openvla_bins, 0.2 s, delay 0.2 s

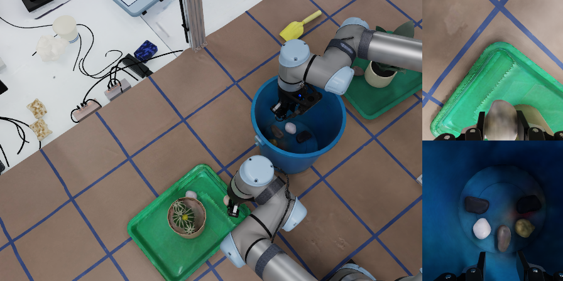R 246 -90 1406, 10 45 89, -77 60 -22, 37. L 63 183 1328, -15 36 92, -20 90 -39, 37. Camera 1454, -4 -38 -93

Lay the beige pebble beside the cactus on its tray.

126 132 136 128 128 128 105 125 135 134 129 126 123 0
